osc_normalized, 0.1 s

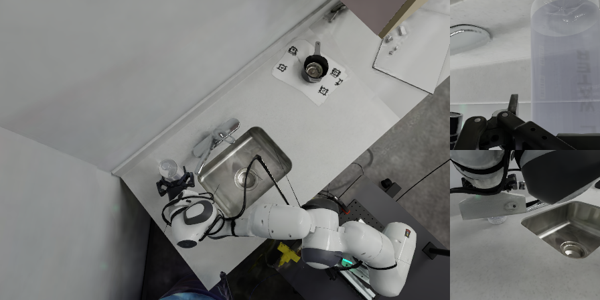R 790 349 111, 76 -39 -51, 46 89 0, 88. Camera 499 327 1437, 15 -14 -98, -69 -72 0

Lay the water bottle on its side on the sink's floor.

[0.000, 0.000, 0.000, 0.000, 0.000, 0.000, -1.00]
